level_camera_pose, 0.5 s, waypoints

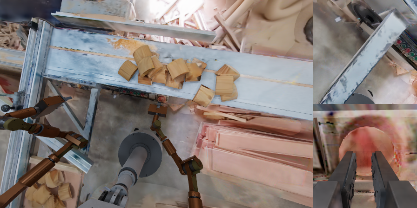R -51 997 37, 14 67 73, 98 0 -19, 10. L -644 638 26, 6 95 31, 85 -22 48, 84. Base. Head 0 34. Camera 762, -8 100 2, 100 8 0
R487749259514567573598500481010 L339659257506595531585478548084 B500500500 E500500

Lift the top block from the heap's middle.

R485739250514568572598500481050
